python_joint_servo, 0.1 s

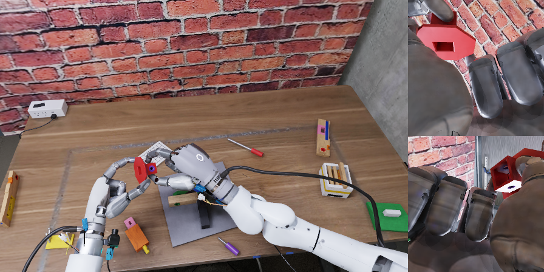R joints -38 -37 -55 -110 -33 6 -27, 466 141 260, 28 86 -43, -79 -4 -61, 25, tips -56 -148 230, -55 -183 230, -26 -147 133, -5 -150 127, 11 -158 120. L joints 89 25 -4 -120 -8 -17 2, 452 165 260, 37 -92 -12, 92 38 -9, 67, tips -82 130 218, -83 212 218, -34 149 119, -14 153 120, 4 157 115. Camera 41 66 873, 64 -10 -76, -15 -99 0
right.servo_j([-0.655, -0.651, -0.959, -1.913, -0.584, 0.099, -0.479])
right.gripper.move(0.025)
right.move_thumb(-0.056, -0.148, 0.230)
right.move_index(-0.055, -0.183, 0.230)
right.move_middle(-0.026, -0.147, 0.133)
right.move_ring(-0.005, -0.150, 0.127)
right.move_little(0.011, -0.158, 0.120)
left.servo_j([1.548, 0.431, -0.061, -2.101, -0.145, -0.289, 0.036])
left.gripper.move(0.067)
left.move_thumb(-0.082, 0.130, 0.218)
left.move_index(-0.083, 0.212, 0.218)
left.move_middle(-0.034, 0.149, 0.119)
left.move_ring(-0.014, 0.153, 0.120)
left.move_little(0.004, 0.157, 0.115)

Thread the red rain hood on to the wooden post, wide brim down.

right.servo_j([-0.655, -0.654, -0.958, -1.912, -0.584, 0.099, -0.477])
right.gripper.move(0.000)
right.move_middle(-0.026, -0.147, 0.132)
left.servo_j([1.547, 0.430, -0.061, -2.100, -0.144, -0.292, 0.036])
left.gripper.move(0.084)
left.move_thumb(-0.085, 0.123, 0.217)
left.move_index(-0.085, 0.217, 0.217)
left.move_middle(-0.034, 0.149, 0.120)
